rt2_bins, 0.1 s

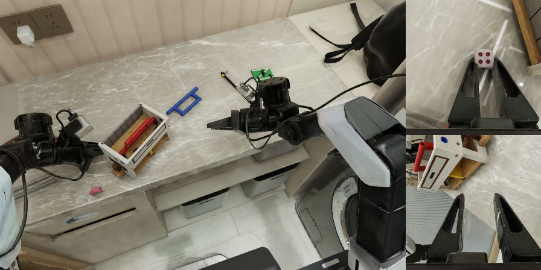R 438 -140 84, 40 84 -37, 23 -48 -84, 31. L 511 170 13, 29 -67 -68, -92 -40 1, 17. Camera 81 10 675, 49 -16 -85, -31 -95 0

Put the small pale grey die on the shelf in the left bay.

0 128 128 128 128 128 128 180 127 127 128 128 130 127 255
